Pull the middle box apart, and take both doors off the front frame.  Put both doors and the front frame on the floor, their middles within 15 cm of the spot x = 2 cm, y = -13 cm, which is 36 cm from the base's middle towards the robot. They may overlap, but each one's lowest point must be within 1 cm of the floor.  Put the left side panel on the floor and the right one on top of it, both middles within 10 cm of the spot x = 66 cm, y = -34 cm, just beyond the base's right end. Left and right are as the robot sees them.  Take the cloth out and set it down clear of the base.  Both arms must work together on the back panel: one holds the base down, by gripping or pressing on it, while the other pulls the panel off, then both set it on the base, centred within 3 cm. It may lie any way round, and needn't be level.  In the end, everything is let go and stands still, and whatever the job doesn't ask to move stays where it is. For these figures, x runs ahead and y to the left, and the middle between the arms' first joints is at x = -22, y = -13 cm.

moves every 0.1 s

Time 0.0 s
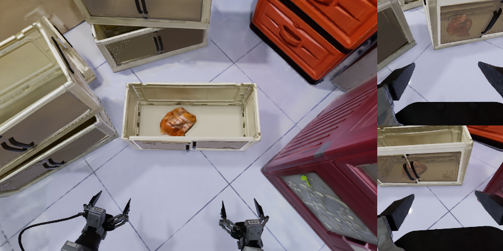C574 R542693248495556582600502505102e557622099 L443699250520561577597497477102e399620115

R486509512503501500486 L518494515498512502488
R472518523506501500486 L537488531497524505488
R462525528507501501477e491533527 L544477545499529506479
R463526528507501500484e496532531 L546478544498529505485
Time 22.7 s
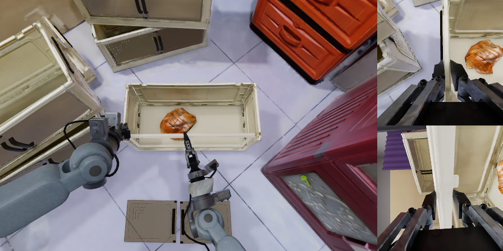C574 R500691301473502596500600498028e566653160 L445698312500582557600499502011e371616218

R500497500e506498503 L497513490
L497512490
L497512490
L497513490
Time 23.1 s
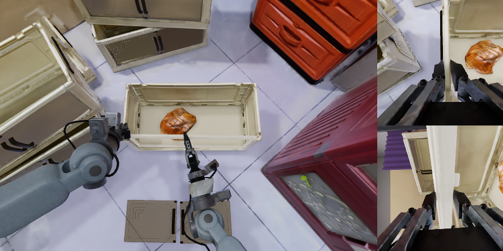C574 R500690301472502596500600498028e568652160 L445698312500582557600499502011e371616218

L497513490
L497512490
L497512490
L497513490
R501506480488500500490 L498508493
R501510460477500499490 L499503497
R501516464473500500490 L499502498
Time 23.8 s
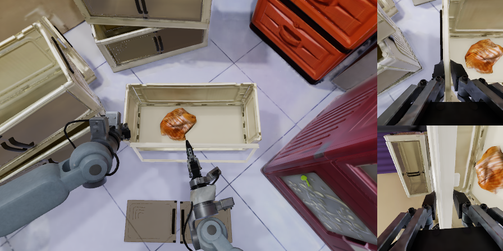C574 R502697292473525593502597475028e574649156 L445698311499583556600499502011e372616218

R496518482473499502490 L499501500
R499520494474500501490 L499501500499500500514
R502521497474500500490e497503513 L499501500500500500512
R501522498474500501490e492506518 L499501500500500500532
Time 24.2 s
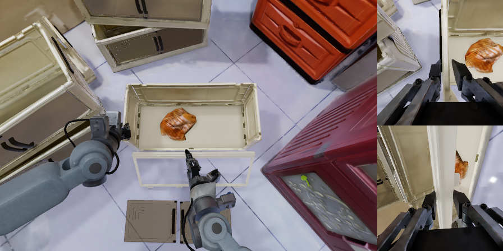C574 R501710286472560575501578438028e577648159 L445698311500583555600499502023e372616219

R502522499474501501490 L499501499500500500525
R503523499474500500490 L499476494500500500516
R503524500473500500490 L499451489500500500505
R504526499473501500490e481506542 L502448494
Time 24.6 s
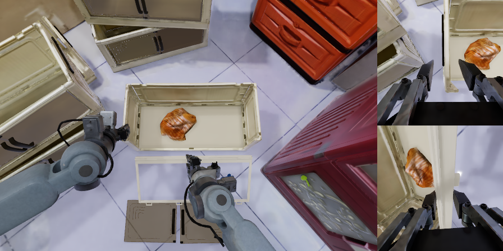C574 R502722282472585544501547412028e573650173 L444688308499584554600500502044e369613218

R503526500473501499490e477504544 L504462497
R503534499473501500490 L501484497
R504538501474501500490 L500493501
R505550501476501499490 L499498501
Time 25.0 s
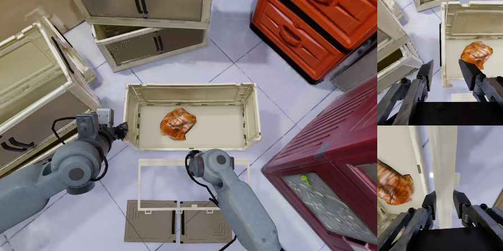C574 R502736280472595510501511401028e564650191 L445682307500583555600499502044e368610218

R503558501478501499490
R504548499486501499490
R505533498494501498490
R503519498e500496509
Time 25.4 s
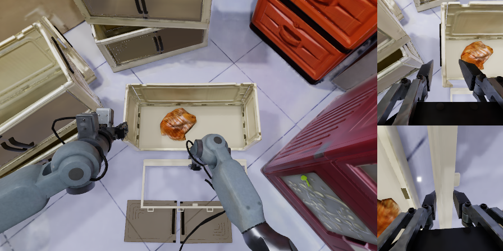C574 R503752279473596495500495400028e555648203 L445681307500583555600499502044e368610218

R499511498e503496507
R502505500 Le499495504
R502503499 Le499495504
R499501499500500501519
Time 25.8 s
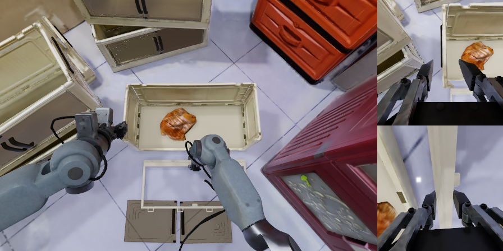C574 R503754279473596495500494400028e555647205 L445681308499583555600500502044e367609219

R499501500500500501519 L501501499
R500501499500500500517
R500501499500500500506
hold
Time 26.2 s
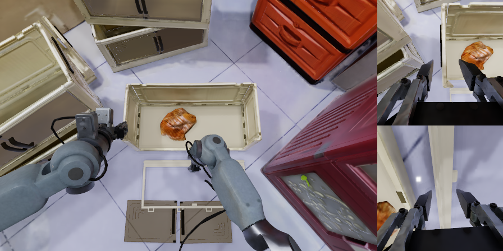C574 R503754279473596495500494400045e556647205 L445681308500583555600499502044e368609219

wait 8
R502474501504496496500 L512504499501507505506
R504448501507492493500 L524508497503514509506
R508450504513487490500 L533511495503518511510
R516466505516484487500 L531511495503518511507
